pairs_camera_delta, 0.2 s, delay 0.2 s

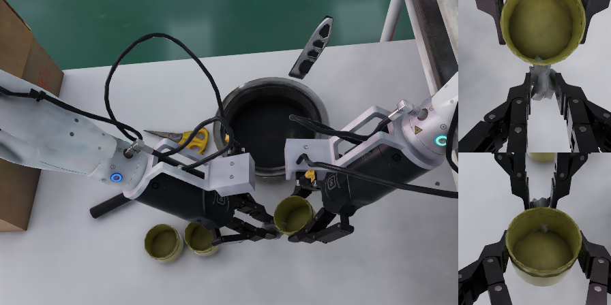R 102 106 617, -45 50 75, 4 -82 57, 61. L 65 123 642, 75 40 52, -3 82 -57, 22. Camera 701, -15 -45 -88

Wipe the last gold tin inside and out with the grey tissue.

R: position x=+0 y=+0 z=+0 grip=-11 | L: position x=-13 y=-16 z=-19 rotation rx=+0.1 ry=+0.3 rz=-0.3 grip=-9
